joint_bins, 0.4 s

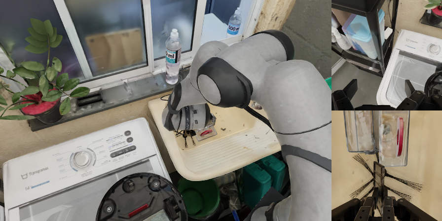R joints -3 51 -6 -121 32 171 69, 508 -460 53, 2 -1 -100, -95 31 -3, 14. L joints 4 -64 6 -160 1 127 7, 355 379 613, 52 -1 -86, -1 -100 1, 88. Camera 148 0 994, 46 -40 -79, -66 -75 0

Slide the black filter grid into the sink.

132 119 125 120 128 124 131 141 128 128 128 128 128 128 128 255
